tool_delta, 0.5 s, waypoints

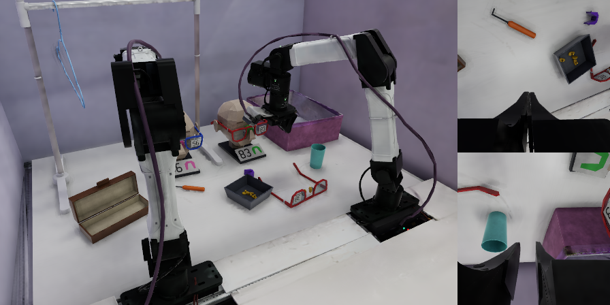R 184 468 990, 0 99 10, -52 -8 85, 14. L -145 403 792, 21 85 48, 87 -38 30, 0. Camera 610, 0 49 87, 100 -1 0

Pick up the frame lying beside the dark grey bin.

R502356520513504494516 L500500500500500500500
